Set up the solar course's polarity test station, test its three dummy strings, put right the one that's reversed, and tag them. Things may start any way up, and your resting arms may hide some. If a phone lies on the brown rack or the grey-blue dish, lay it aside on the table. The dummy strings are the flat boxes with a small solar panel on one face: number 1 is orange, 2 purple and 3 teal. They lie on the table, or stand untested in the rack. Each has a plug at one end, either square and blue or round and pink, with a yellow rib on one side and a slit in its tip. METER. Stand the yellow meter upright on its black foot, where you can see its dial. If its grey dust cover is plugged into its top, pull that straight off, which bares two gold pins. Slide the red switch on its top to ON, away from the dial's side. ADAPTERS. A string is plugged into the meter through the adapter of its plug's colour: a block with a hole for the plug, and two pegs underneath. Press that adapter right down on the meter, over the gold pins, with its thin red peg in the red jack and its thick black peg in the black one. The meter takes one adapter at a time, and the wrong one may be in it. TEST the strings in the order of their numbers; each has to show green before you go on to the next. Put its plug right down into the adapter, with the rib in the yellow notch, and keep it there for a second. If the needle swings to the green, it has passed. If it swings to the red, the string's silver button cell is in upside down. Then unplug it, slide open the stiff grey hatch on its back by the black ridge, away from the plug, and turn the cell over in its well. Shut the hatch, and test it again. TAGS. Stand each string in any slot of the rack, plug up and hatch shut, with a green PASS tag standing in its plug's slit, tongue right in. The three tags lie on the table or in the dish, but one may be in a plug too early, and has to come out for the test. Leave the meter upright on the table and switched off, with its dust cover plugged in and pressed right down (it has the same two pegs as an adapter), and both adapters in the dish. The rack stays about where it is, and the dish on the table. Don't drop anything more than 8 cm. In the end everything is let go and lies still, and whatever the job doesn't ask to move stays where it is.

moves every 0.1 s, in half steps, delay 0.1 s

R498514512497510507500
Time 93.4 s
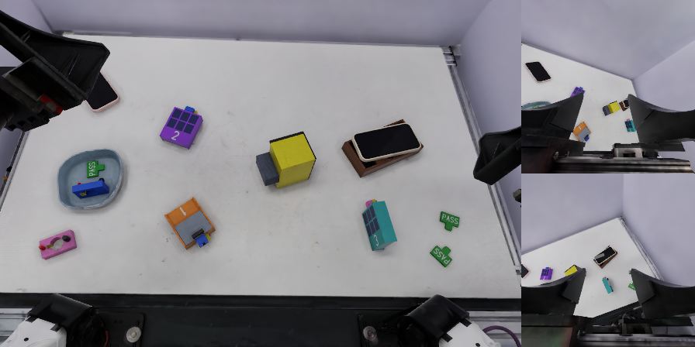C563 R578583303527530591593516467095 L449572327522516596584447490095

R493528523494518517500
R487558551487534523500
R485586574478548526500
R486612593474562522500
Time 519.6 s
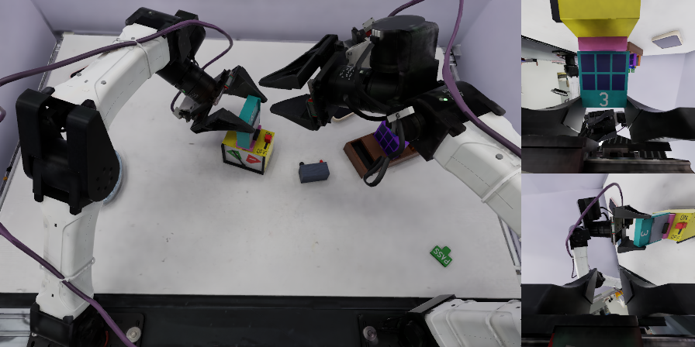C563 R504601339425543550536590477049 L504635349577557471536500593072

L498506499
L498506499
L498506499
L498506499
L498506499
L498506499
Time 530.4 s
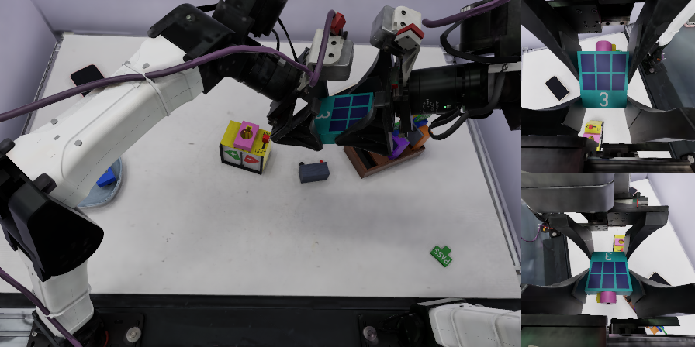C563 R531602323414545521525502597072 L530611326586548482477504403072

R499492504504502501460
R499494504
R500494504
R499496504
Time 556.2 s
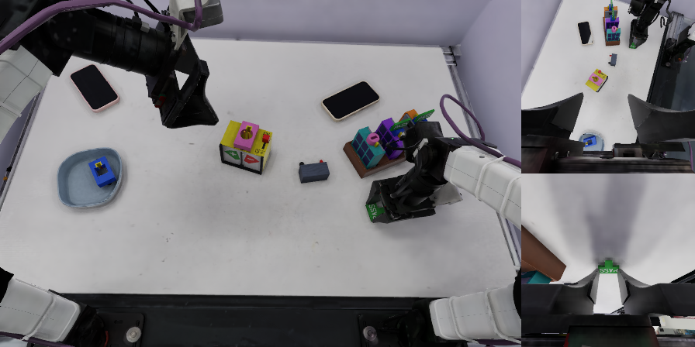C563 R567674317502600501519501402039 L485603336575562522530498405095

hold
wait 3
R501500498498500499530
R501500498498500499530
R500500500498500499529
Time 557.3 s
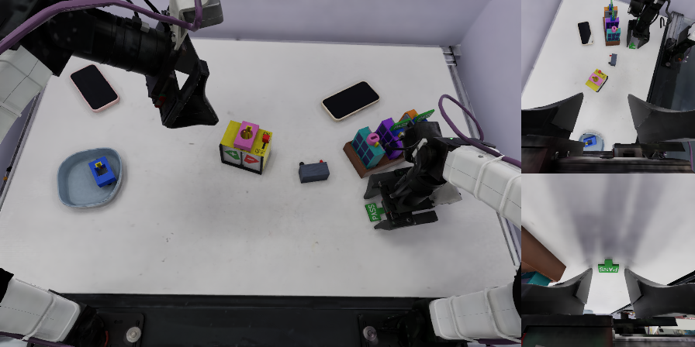C563 R567674317502600501520501402068 L485603336575562522530498405095

R499496504
R499496504
R501496498498500499500
R500496494496502500500
R500480487494502500500
R501464481491502501500
R500440483494502500500
R499422487496502500500
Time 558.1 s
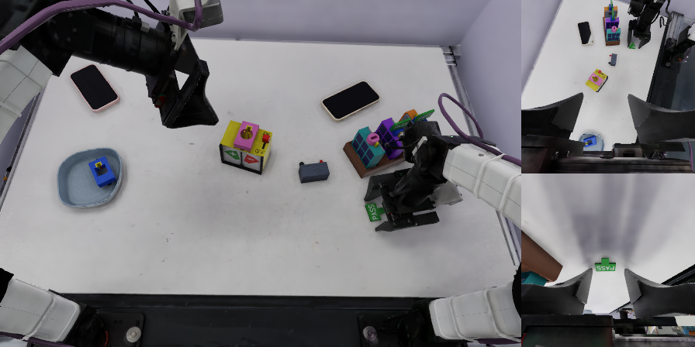C563 R567673315503600497520497402068 L485603336575562522530498405095

R497406484499470502500
R496402477499438502500
R494416470499408502500
R494432464499392502500
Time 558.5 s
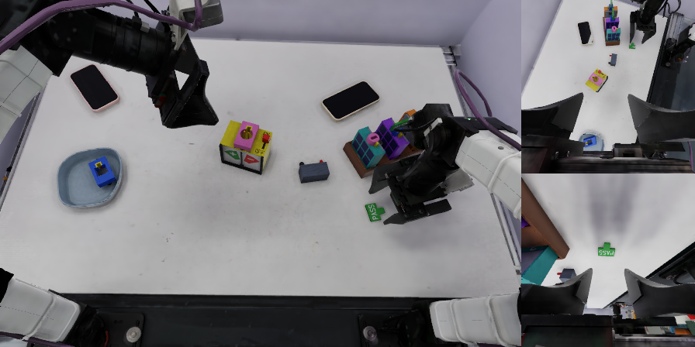C563 R566661315503600499533498406068 L485603336575562522530498405095

R500450461497384501500
R503458465499382502500
R506464472499380502492
R508466479501380503492
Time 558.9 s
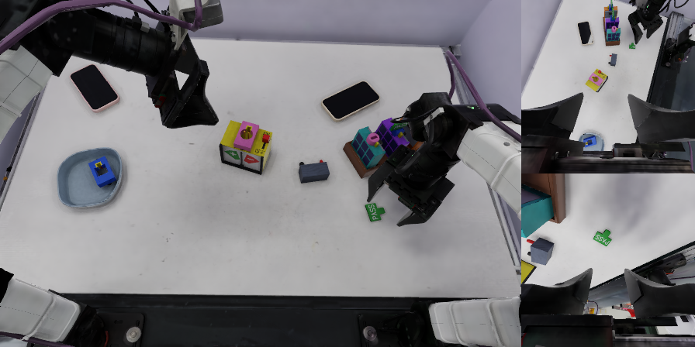C563 R565655310503600498576497435067 L485603336575562522530498405095

R509470486503380503493
R510472491503380503500
R510476495503380503500
R508478501503380503500
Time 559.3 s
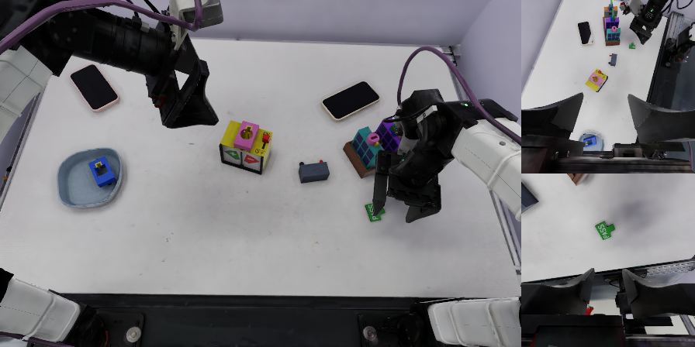C563 R566653306503600498599496486060 L485603336575562522530498405095

R508480507505380504500
R507484511504380506500
R504486517504380506500
R503488520504380506500
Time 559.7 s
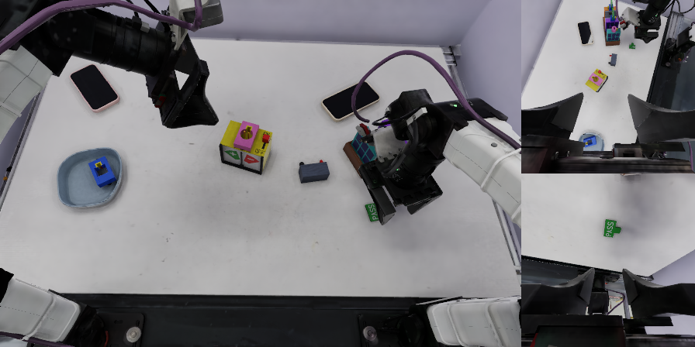C563 R567653305504600498591497541060 L485603336575562522530498405095

R497492525504380506495
R494498528506380507495
R486504531506382507500
R484510532506384507500
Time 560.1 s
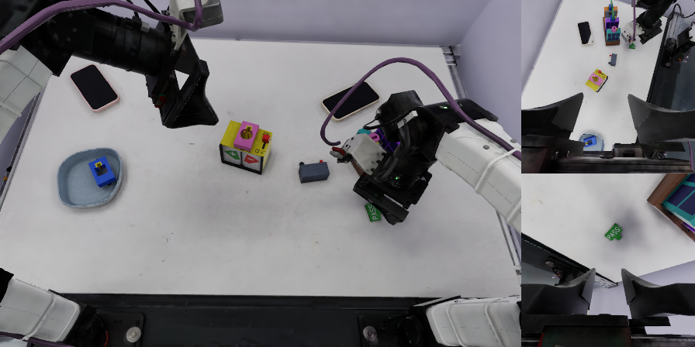C563 R569652306504600499556499583056 L485603336575562522530498405095

R478522530506390507500
R477528528504396506500
R476536523504412506500
R477540521506426507500
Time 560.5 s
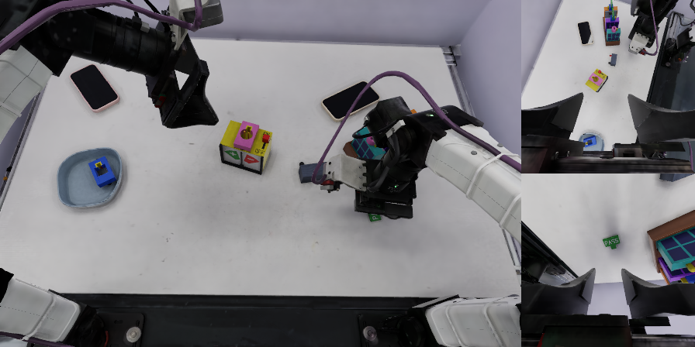C563 R569655310503600501508499600056 L485603336575562522530498405095

R482544508502450505500
R488544498499470504500
R490532498498484506500
R492522499498492506500
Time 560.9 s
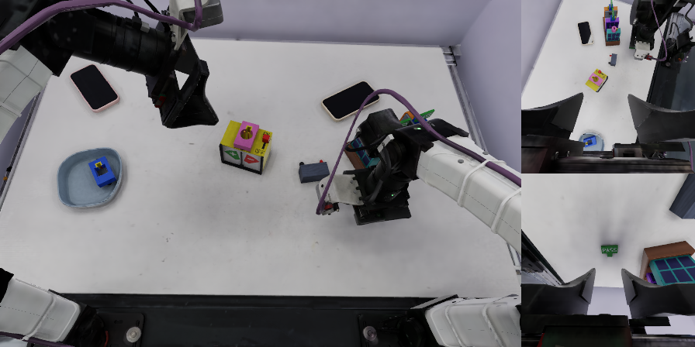C563 R568661311503600501484499599056 L485603336575562522530498405095

R492514499500496506500
R493510495
R494510493
R495510492
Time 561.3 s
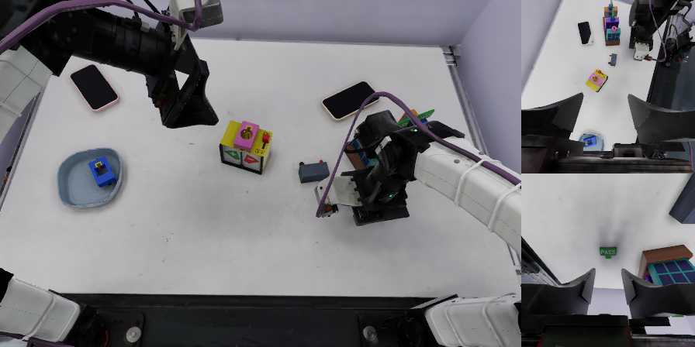C563 R568662312503600502481499598056 L485603336575562522530498405095

R496506494
R495502496
R494500500
R494498498
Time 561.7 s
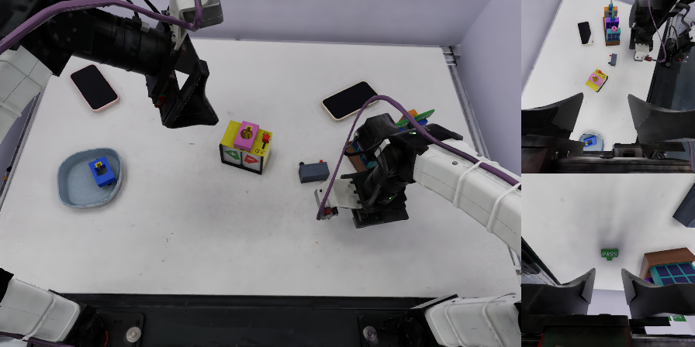C563 R567663311502600501481500598056 L485603336575562522530498405095

R496498499
hold
hold
hold
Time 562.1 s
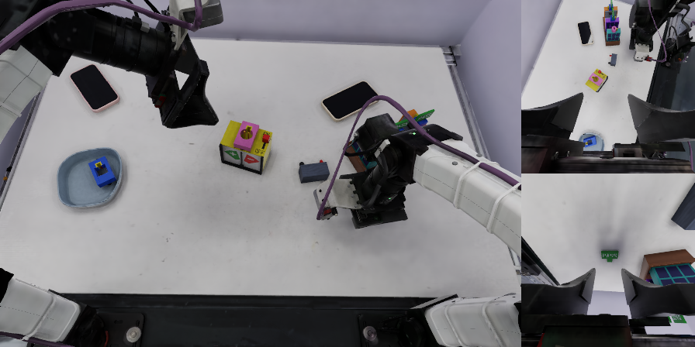C563 R567663311501600500481500598056 L485603336575562522530498405095

hold
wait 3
R500510506
R498518512503500503500
R498528512
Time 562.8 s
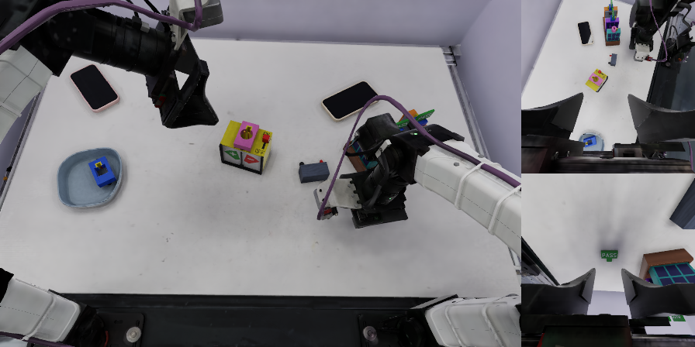C563 R567663311500600501481499598056 L485603336575562522530498405095

R496536511
R498538510499498504500
R500540513
R501542509
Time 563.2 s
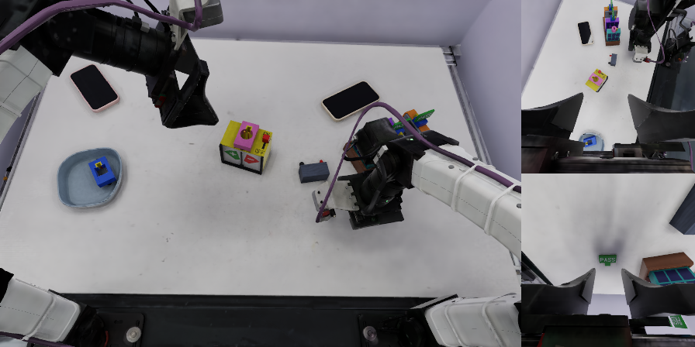C563 R566667312499600503480497598056 L485603336575562522530498405095

R504540508
R504538501497502501500
R505536498496502500500
R505528498
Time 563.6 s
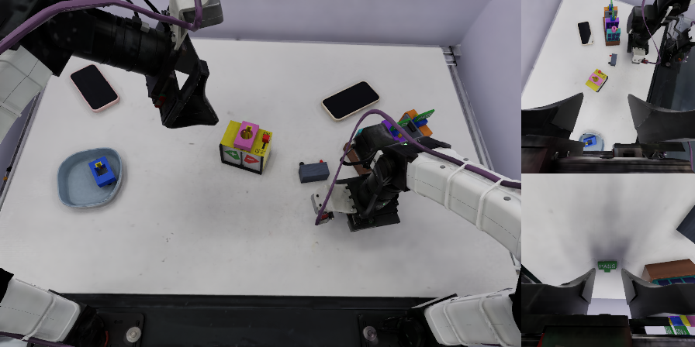C563 R566671312498600502480497598056 L485603336575562522530498405095

R504520501
R504514501
R504512501
R504510500
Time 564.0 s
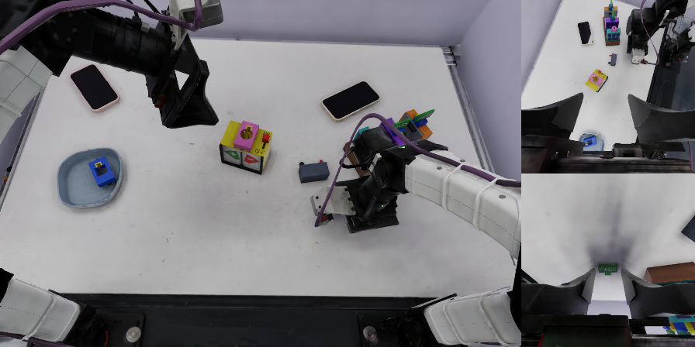C563 R566673312498600502480497598056 L485603336575562522530498405095

R504512500
R503510499
R502506501
hold
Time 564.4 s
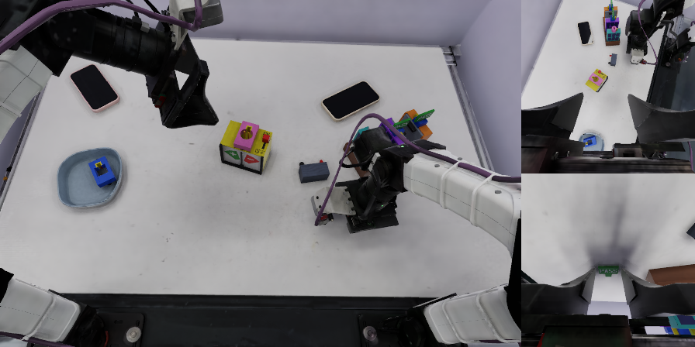C563 R567674312498600501480499598056 L485603336575562522530498405095

hold
R499498502500500500460
R499498502500500500460
R499498502500500500460
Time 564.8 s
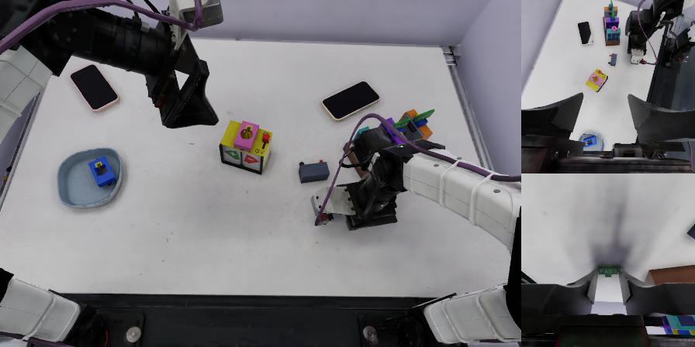C563 R567675312498600500480499598042 L485603336575562522530498405095

R499500502500500500462
R499498502500500500462
R499498502500500500462
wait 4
R499498504
R499498504
hold
hold
hold
R501482492496500499490
R504464482492500499490
R499438487500512504490
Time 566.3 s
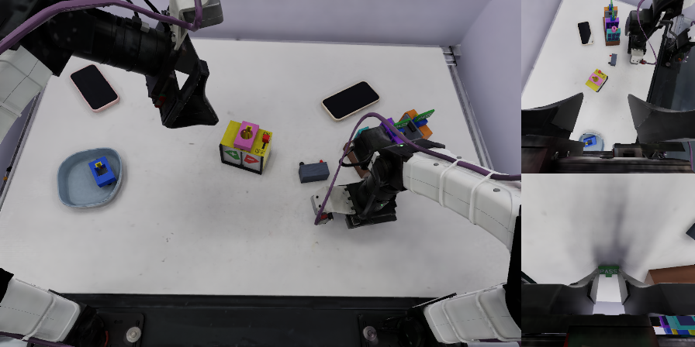C563 R567674312498600500480500598039 L485603336575562522530498405095

R495418490509526510490
R489402502529550526490
R484392513545570540490
R484398526552582554490
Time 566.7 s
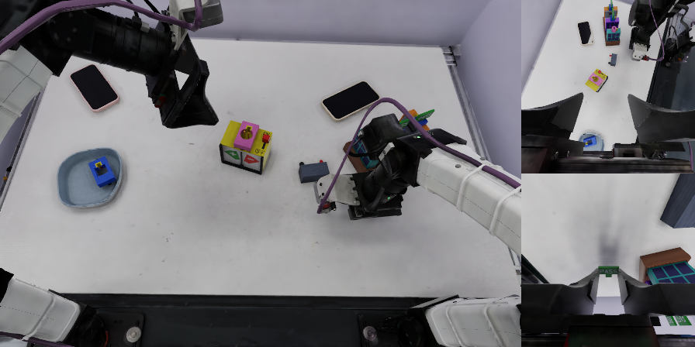C563 R565663313492599509491491599039 L485603336575562522530498405095

R482408536555586563490
R482422549554582572490
R480428559554578578490
R480414576558570586490
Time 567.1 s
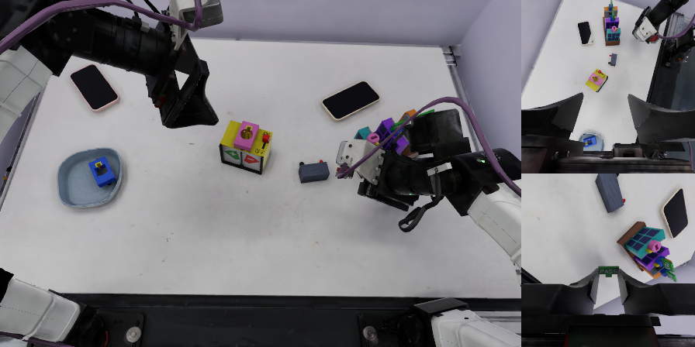C563 R564649318476587542534467588039 L485603336575562522530498405095

R480398588564564590490
R484382594569554596490
R487370598574546598490
R492368591577534597490
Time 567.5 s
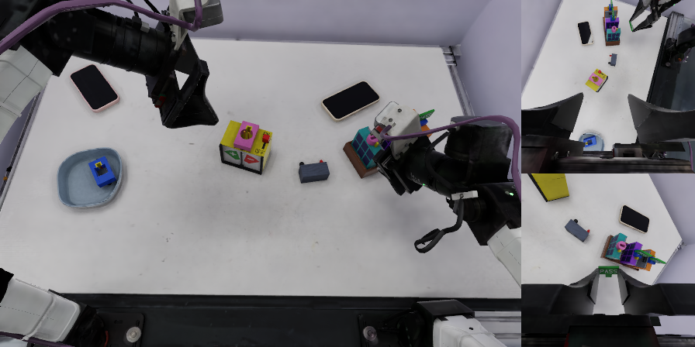C563 R562639329466560572572467561039 L485603336575562522530498405095

R494366585578526593490
R493386570574514581490
R493400559570508569490
R491442546557502553490
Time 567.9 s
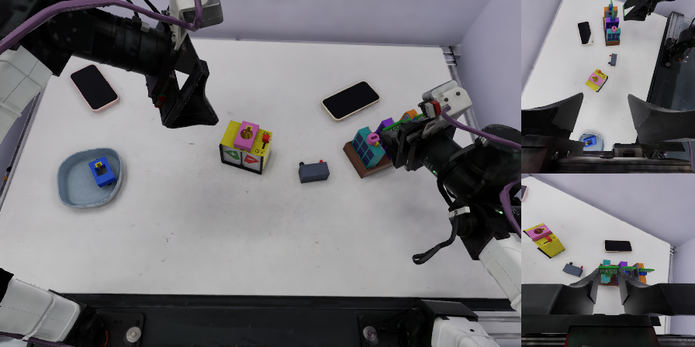C563 R563629341463523590590485541039 L485603336575562522530498405095

R494470534547500541490
R497494520535500526490
R498510510526502516490
R499514502517502511490
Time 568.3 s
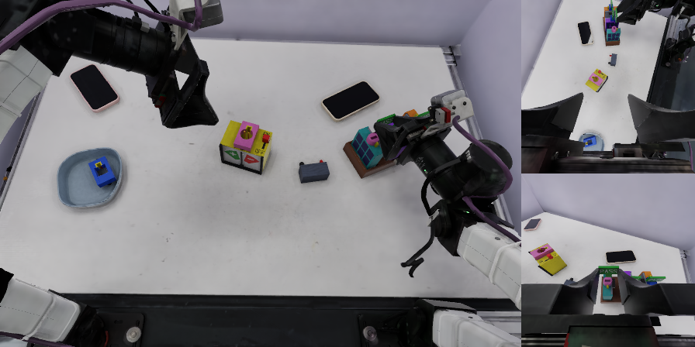C563 R562633347461507592592497539039 L485603336575562522530498405095

R499522497508502507490
R500506496508502507490
R500492494511502506490
R500482494511502506490
